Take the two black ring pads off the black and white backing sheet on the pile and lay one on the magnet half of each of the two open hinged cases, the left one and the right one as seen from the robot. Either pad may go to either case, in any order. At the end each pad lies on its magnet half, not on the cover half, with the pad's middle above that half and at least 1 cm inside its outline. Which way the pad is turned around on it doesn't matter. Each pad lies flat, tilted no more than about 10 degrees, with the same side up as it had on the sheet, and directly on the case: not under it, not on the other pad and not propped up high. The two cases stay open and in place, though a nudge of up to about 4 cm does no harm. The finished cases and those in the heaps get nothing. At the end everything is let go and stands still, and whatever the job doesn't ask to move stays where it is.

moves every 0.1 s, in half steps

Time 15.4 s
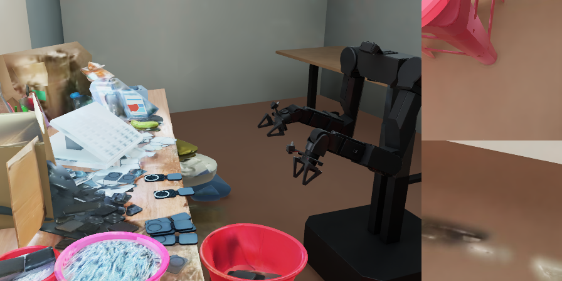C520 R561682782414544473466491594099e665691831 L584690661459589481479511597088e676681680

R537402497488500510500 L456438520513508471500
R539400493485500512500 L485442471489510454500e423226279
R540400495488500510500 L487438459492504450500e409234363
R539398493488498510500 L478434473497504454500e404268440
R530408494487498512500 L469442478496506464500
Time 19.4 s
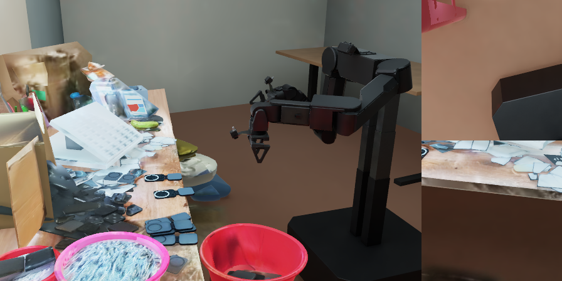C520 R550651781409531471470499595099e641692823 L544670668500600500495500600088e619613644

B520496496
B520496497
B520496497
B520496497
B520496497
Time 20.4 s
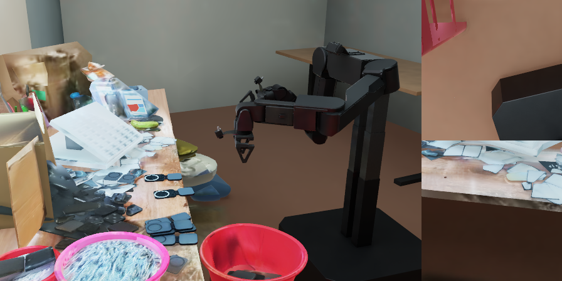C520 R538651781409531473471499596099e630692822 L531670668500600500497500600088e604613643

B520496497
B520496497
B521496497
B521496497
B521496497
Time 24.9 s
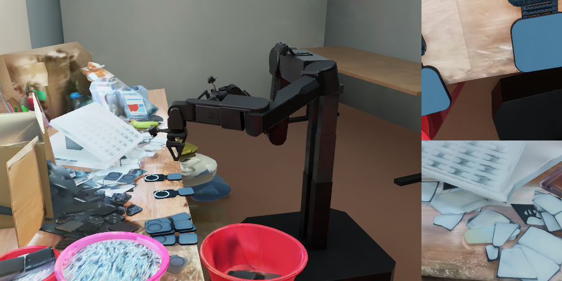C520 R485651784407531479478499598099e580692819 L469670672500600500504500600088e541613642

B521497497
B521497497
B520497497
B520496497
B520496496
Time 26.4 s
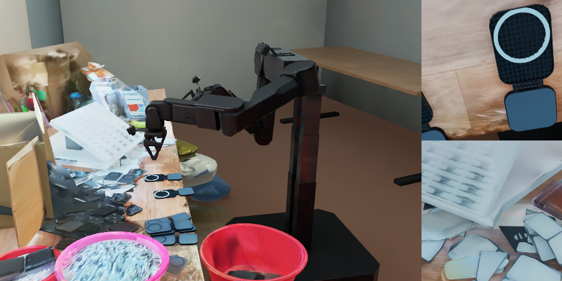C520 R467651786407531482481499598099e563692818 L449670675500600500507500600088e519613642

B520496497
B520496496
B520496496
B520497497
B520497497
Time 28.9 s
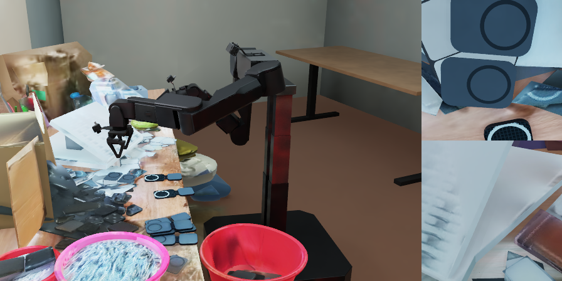C520 R437651790406531486485499599099e534692818 L415670680500600500511500599088e484613645

B520496497
B520496497
B521497497
B521497497
B521497497
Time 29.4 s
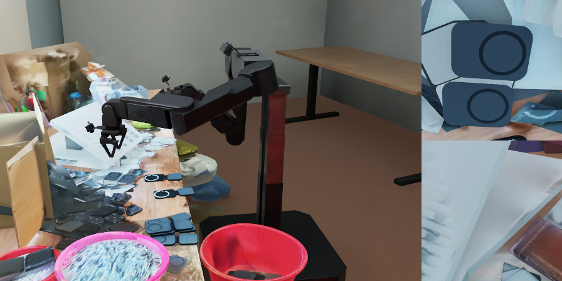C520 R432651791406531486485499599099e529692819 L408670681500600500512500599088e477613645

B521496496
B515497497
B510498498
B506498499
hold
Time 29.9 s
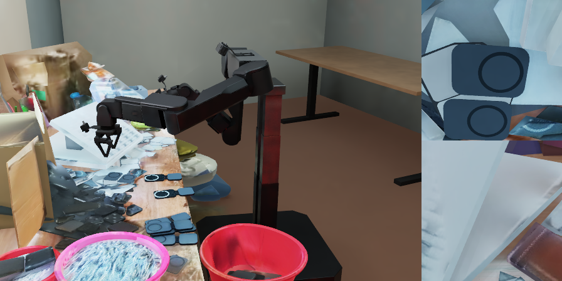C520 R428651792406531487486499599099e525692819 L403670682500600500512500599088e473613646

hold
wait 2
L506524499500504500500
L514550498500506500500
L522572499498506498500
L527584498499504494500e502514500
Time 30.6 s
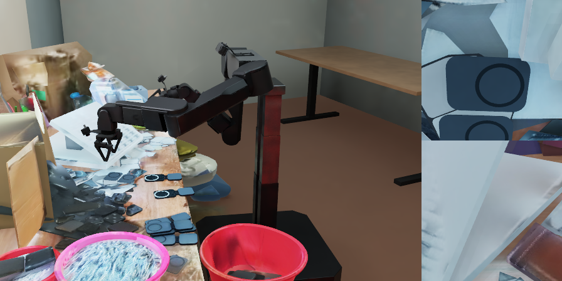C520 R427651792406531487486499599099e525692819 L404677683499600501515499599088e473616646

L523572497499504494500e498500502
L512548486494504497500
L502528488
L505526491
L509530493498500498500e495492503
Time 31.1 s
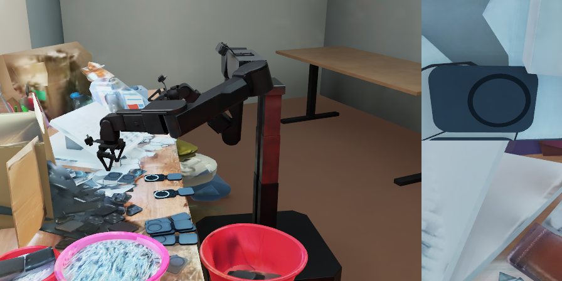C520 R427651792406531487486499599099e525692819 L405686683499600501518499598088e472616647

L511534495e493490505
L506526489494502497500
L495508495500502502500
L497510495
L500516498500502500500
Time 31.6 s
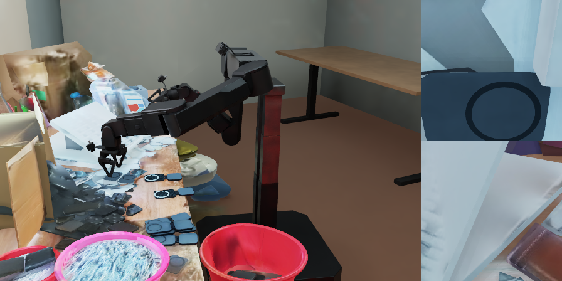C520 R427651792406531487486499599099e525692819 L406691682500600500520500598088e471616647

L503516496e493490507
L504512499e493488507
L501502496
L494496501
L496498501
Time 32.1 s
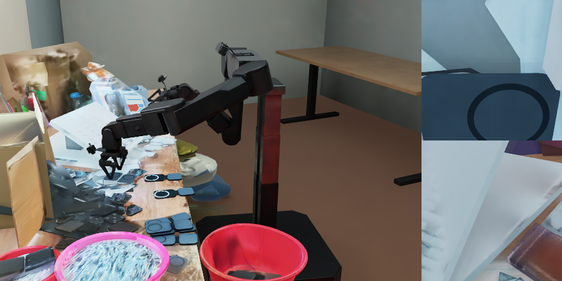C520 R427651792406531487486499599099e525692819 L407693681501600500520500598088e471615648

L497498504
hold
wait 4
L500504500
L500512500
L502520500
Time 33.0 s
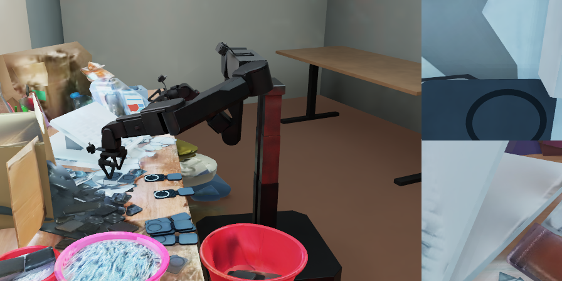C520 R427651792406531487486499599099e525692819 L406693682500600500520500598088e471615648

L504526499
L507528497
L510532497
L512532498499500496495e495506507
L512530500499500496495e495506507
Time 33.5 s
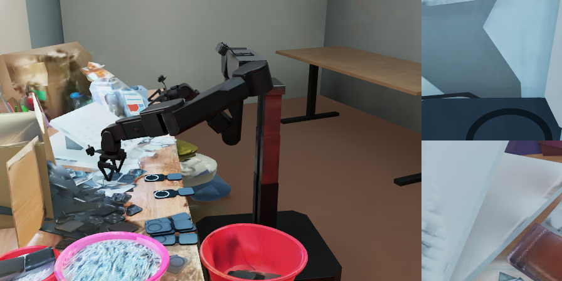C520 R427651792406531487486499599099e525692819 L405696682498600500521501598084e470615650

L512520498499500494495
L510516499501500496495
L508514499501498496495
L510514501501500496495
L510514501501500496495
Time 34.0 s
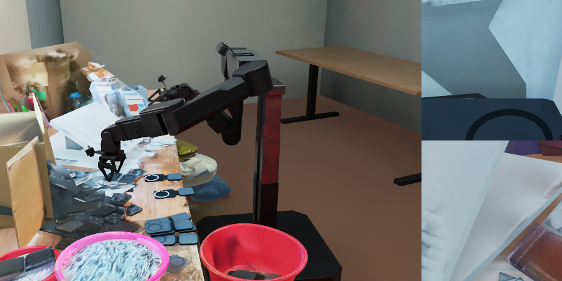C520 R427651792406531487486499599099e525692819 L405696681498600499520501598076e470615650

L512514502501500496495
L510512503501500496495
L510512503501500496495
L510512501500500498507
L510510501
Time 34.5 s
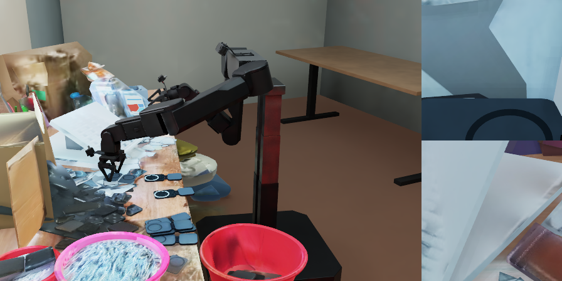C520 R427651792406531487486499599099e525692819 L405696681498600499520501598076e469615650

L510510501
L510510501
L500500500
L500500500500500500500
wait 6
L494486499
L486472500
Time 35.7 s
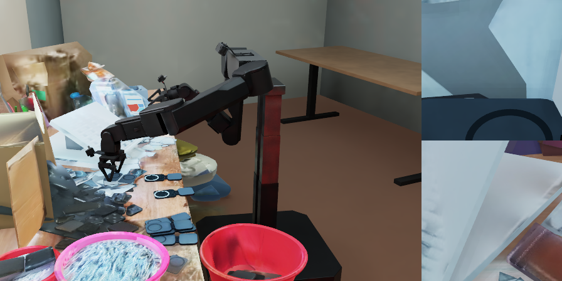C520 R427651792406531487486499599099e525692819 L405696681499600499520501598076e469615650

L500448502500494502500
L514428500499488504500
L538426505501492506500
L553440498501490506500
L564452503503490505500
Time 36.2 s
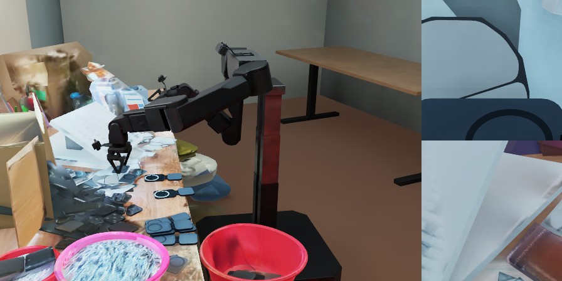C520 R428651792406531487486499599099e525692819 L415687682502600498508502600076e474610644

L539462510503496505500
L539466512503498505500e522472473
L552470503503490507500e527474469
L567468498499492506500
L547476497501494504500
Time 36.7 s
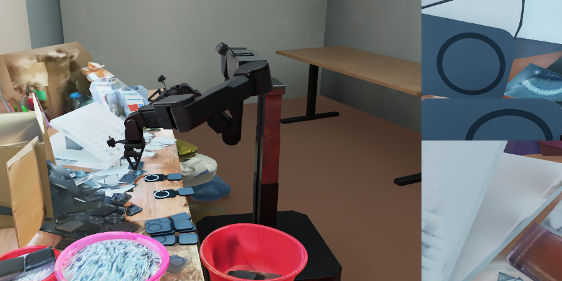C520 R428651792406531487486499599099e525692819 L429684683501600499500501600076e480608637

L546482506501496504500
L552488503501490504500
L558492504504494503500
L548496503502494502500
L530492504
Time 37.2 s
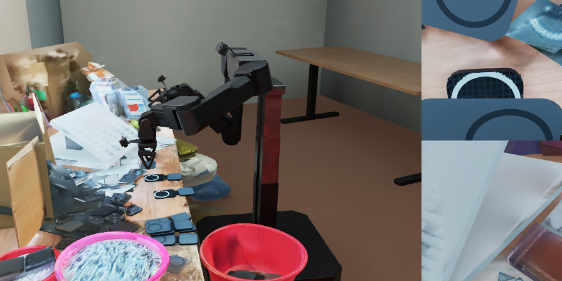C520 R427651792406531487486499599099e525692819 L441684684501600498493502600076e484609633

L521492505504496503500
L519494497502492502500
L519498495502492502500
L514496498501494504500
L514496498501494504500
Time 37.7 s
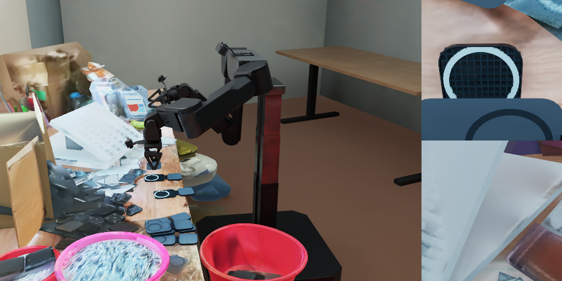C520 R427651792406531487486499599099e525692819 L445685685501600499489501599076e485611632

L512494498502494502500
L513494496502494502500
L509494495501496504500
L505492497
L501490496
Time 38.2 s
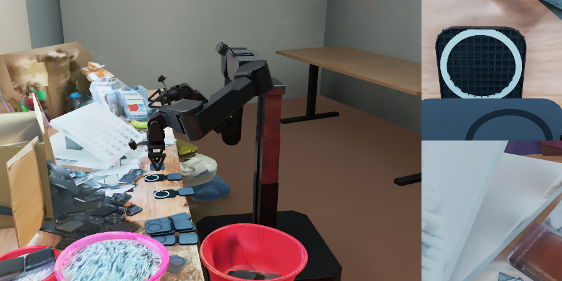C520 R427651792406531487486499599099e525692819 L449686685502600499486501599076e487613631

L497490495
L497490495
L497490495
L497490495
L499492494
L499494496
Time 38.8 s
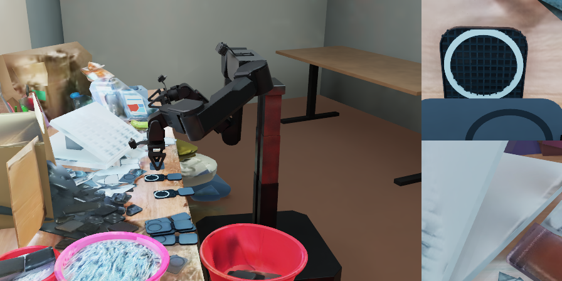C520 R427651792406531487486499599099e525692819 L448685685501600500485500599076e487613630

L498496498
L496498499
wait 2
L496516497
L494530497
L499532496
L497530495500496498500
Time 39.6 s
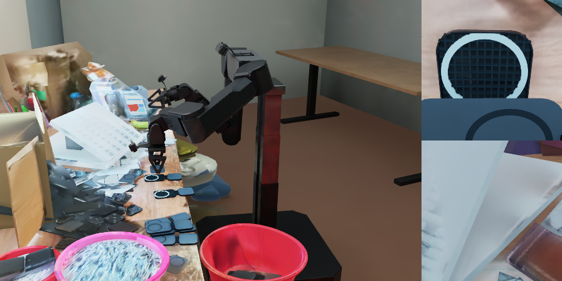C520 R427651792406531487486499599099e525692819 L448689685500600500485500599076e488615630

L495526495
L498530498
L498526498
L494516499
L494514501
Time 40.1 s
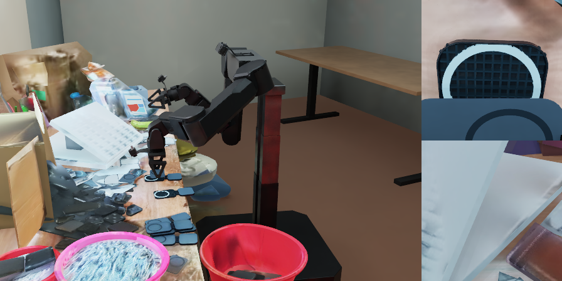C520 R427651792406531487486499599099e525692819 L449693684500600501484499599076e489618630

L493516503
L497522504
L497520504
L497516504
L493510503498500500520
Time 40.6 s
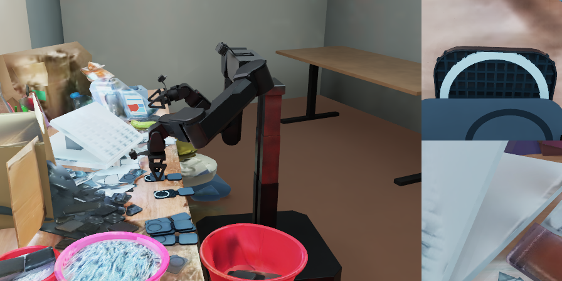C520 R427651792406531487486499599099e525692819 L448696683500600500484500599079e489620631

L495506505498500500520
L495506505500500500512
L497506504
L498506502
L498504502
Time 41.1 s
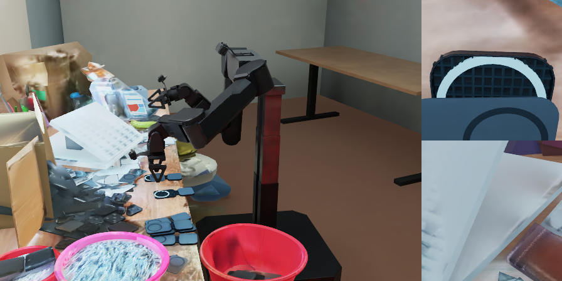C520 R427651792406531487486499599099e525692819 L448697684500600500483500599095e488620631

L498502502
hold
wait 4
L500486500500500500495
L500472500500500500495
L488448500500508502495
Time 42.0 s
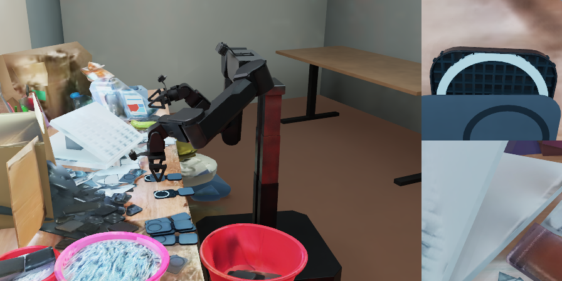C520 R427651792406531487486499599099e525692819 L448695684502600500484500599089e488619631

L474426498499514504500
L439422487499518506500
L420434480499520504500
L408462463495512503500
L411480469495510503500
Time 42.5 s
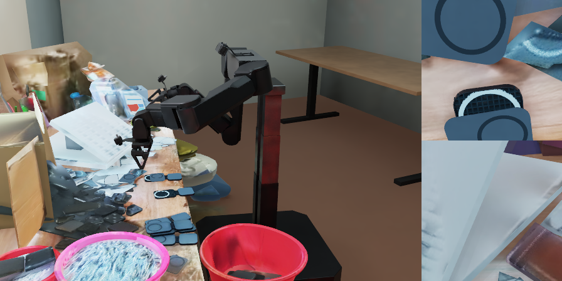C520 R427651792406531487486499599099e525692819 L433682682501600502502498600088e484608633

L425494475496508501500
L435508475495508503500
L445514476497506504500
L460520480498504500500
L468518483498504500500
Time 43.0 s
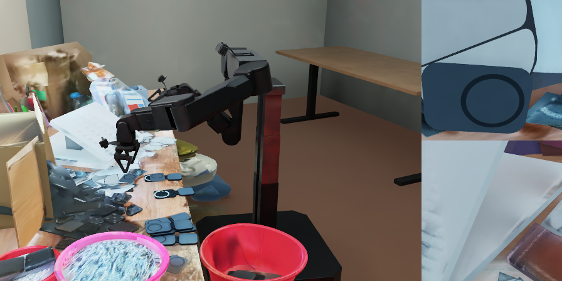C520 R427651792406531487486499599099e525692819 L421685679500600501511499599088e479607637

L477520489498504500500
L487518490
L497518492496504499500
L499518496498508500500e493494507
L502520498500508498500
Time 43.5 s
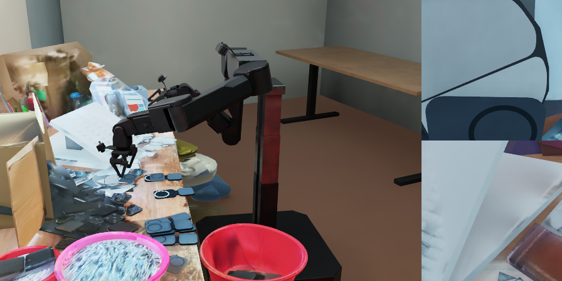C520 R427651792406531487486499599099e525692819 L418690678500600501517499599088e477609640

L499512494498506498500
L493508493498506502500
L493506495
L500506498
L502504498
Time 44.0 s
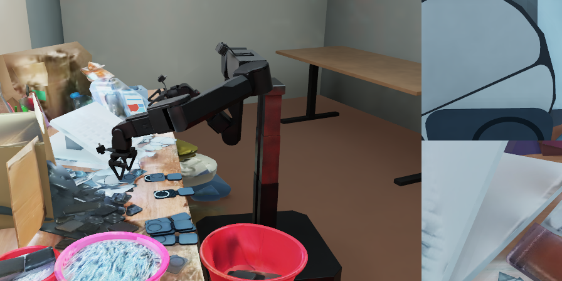C520 R427651792406531487486499599099e525692819 L417692678500600500520500598088e476609641

L502504498
L502504498
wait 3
L502504502
L501512504
L503520505
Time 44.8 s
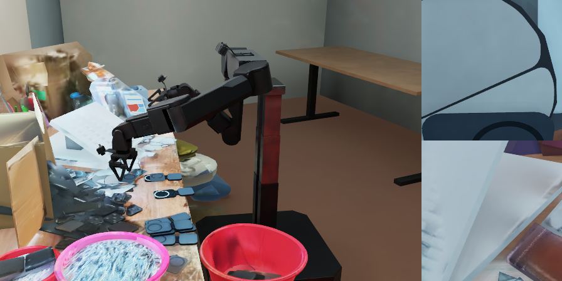C520 R427651792406531487486499599099e525692819 L417693678499600500520500598088e476609641

L504524501
L500520498
L499516496
L501512496500500498495
L504510499500500498495
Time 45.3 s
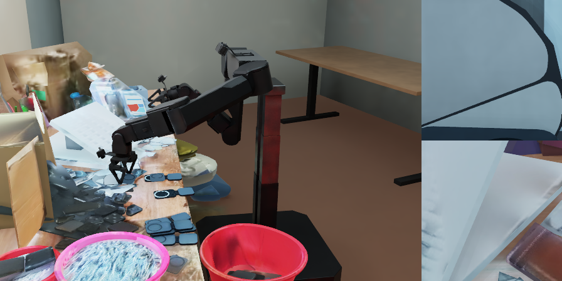C520 R427651792406531487486499599099e525692819 L417696678499600500521500598086e475611642

L504508499500500498495
L506508501500500498495
L506508503500500498495
L508508503500502498495
L507508505500502498495
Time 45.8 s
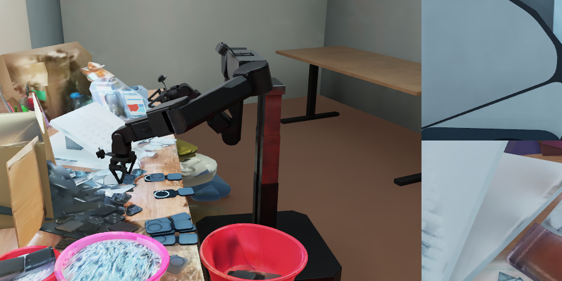C520 R427651792406531487486499599099e525692819 L416696678499600500520500598077e475611642

L508508503500500498495
L508508503500500498495
L508508503500500498495
L508508503500500498495
L508508503500502498507
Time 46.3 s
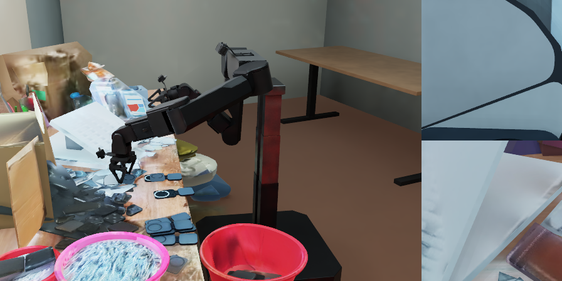C520 R427651792406531487486499599099e525692819 L416696678499600500520500598076e475611642

L508506503
L508506501
L508504501
L500500500
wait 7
L494486501
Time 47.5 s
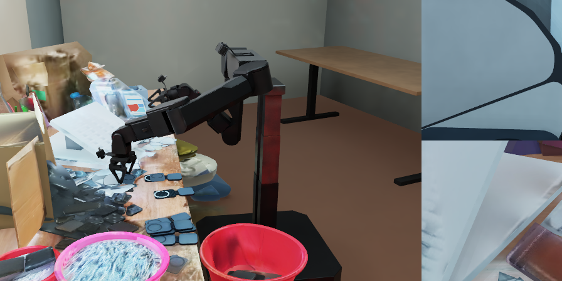C520 R427651792406531487486499599099e525692819 L416696678500600500521500598076e475611642

L486472502
L495450491500494502500
L507430483499486504500
L526428473503486507500
L538436459503484508500
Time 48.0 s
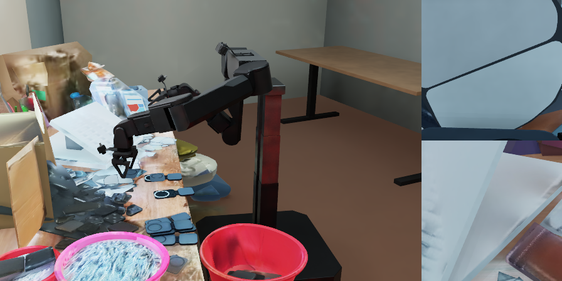C520 R428651793406531487486499599099e525692819 L421689674502600499512501599076e479607638

L549452456501484504500
L548458462503486505500
L547460466503486505500
L548464462501486504500
L548468460501486506500
